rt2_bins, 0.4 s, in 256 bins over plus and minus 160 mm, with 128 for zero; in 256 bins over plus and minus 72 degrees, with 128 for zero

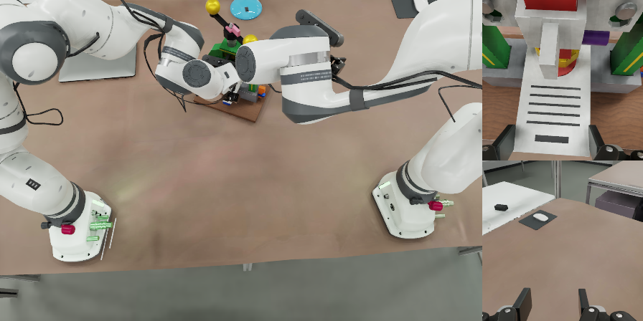R 282 -265 374, 47 -72 -51, -82 -57 4, 51. L 373 44 87, 42 -18 -89, -38 -92 0, 72. Camera -315 14 1057, 41 -2 -91, -6 -100 -1

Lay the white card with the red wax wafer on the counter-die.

0 128 128 128 128 128 128 111 136 124 126 128 128 128 47
